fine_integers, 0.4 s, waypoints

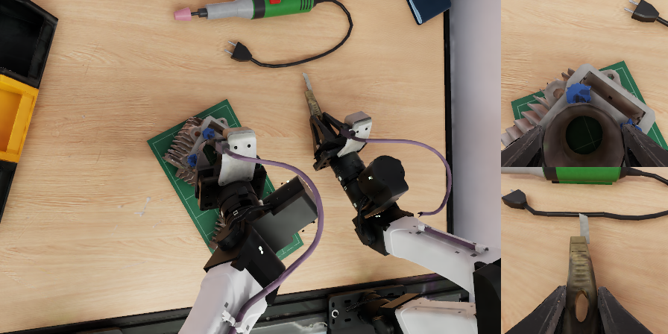R 400 -182 41, 85 27 -45, 30 -95 -1, 23. L 331 48 102, 66 7 -74, 12 -99 1, 54. Camera 306 207 714, 0 -33 -94, -2 -94 33
40050,-18163,4097,-25136,-3709,-15444,2316,33056,4846,10233,-28959,-1854,-11120,5381

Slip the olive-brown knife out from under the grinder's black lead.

39832,-18379,4846,-24975,-3813,-15538,1312,33056,4847,10233,-28878,-1759,-11234,4758
